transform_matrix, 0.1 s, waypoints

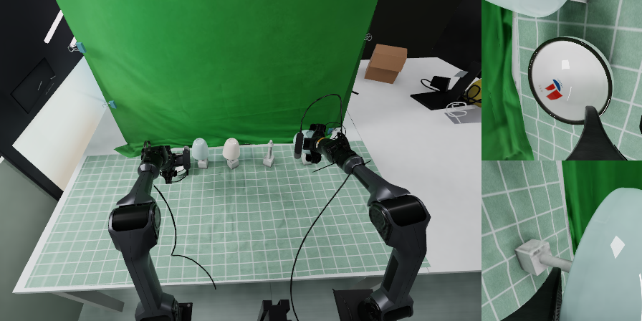R 555 -207 178, 76 3 -65, 64 -12 76, 86. L 503 344 107, 46 5 -89, -88 -7 -46, 37. Camera -84 70 855, 64 0 -77, -3 -100 -2
right matrix: 0.059 0.643 0.763 0.555 0.992 -0.122 0.027 -0.207 0.110 0.756 -0.645 0.178; gripper: 0.086
left matrix: 0.087 -0.884 0.460 0.503 -0.996 -0.073 0.048 0.344 -0.009 -0.462 -0.887 0.107; gripper: 0.037

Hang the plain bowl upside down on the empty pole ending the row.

right matrix: 0.038 0.603 0.797 0.571 0.999 -0.045 -0.013 -0.223 0.028 0.797 -0.604 0.183; gripper: 0.081
left matrix: 0.093 -0.883 0.461 0.502 -0.996 -0.081 0.046 0.345 -0.003 -0.463 -0.886 0.105
